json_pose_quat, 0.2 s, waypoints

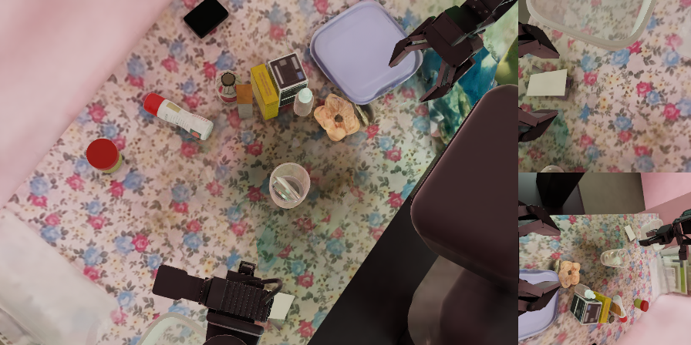R 214 -246 185, 19 67 -72, 96 -26 0, 69. L 234 204 73, 2 -1 -100, 37 -93 2, 75. Camera 205 189 1199, 12 -16 -98, -81 -59 0
{"right": {"position": [0.214, -0.246, 0.185], "rotation": [0.225, -0.737, -0.563, -0.298], "gripper": 0.069}, "left": {"position": [0.234, 0.204, 0.073], "rotation": [0.007, 0.982, 0.190, 0.009], "gripper": 0.075}}

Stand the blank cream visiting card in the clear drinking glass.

{"right": {"gripper": 0.070}, "left": {"position": [0.229, 0.205, 0.061], "rotation": [0.004, 0.981, 0.195, 0.003]}}
